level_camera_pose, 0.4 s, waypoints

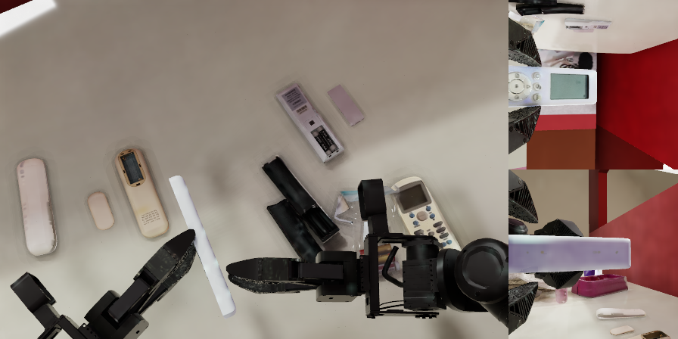R -37 987 135, -100 0 1, 0 100 0, 71. L -76 990 183, 67 0 74, 0 -100 0, 48. Camera 1181, 0 96 27, 100 0 0
R491747284400500501500600500071 L481747296567500574500400500048

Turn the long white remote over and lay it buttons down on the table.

R489747284400501501501600500072 L481747296567500574500400500004
